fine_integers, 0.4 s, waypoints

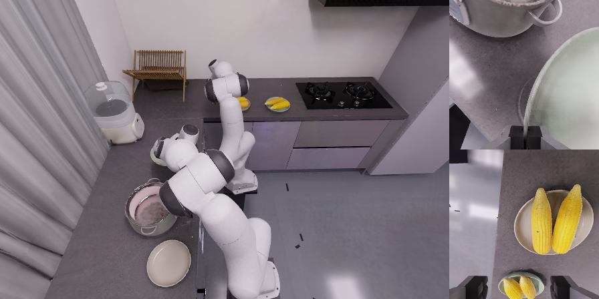R -23 -902 201, -53 -10 -84, 20 -98 -1, 52. L 300 -251 201, 29 -20 -94, 76 -55 35, 3. Camera 95 530 1119, -2 -68 -74, -100 3 0
-2289,-90155,20110,29566,3075,-8715,5246,30030,-25089,20068,25125,12782,2459,347

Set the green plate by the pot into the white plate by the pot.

-3587,-87884,23841,28926,1609,-11136,5382,30689,-13444,21367,26161,10210,1750,0
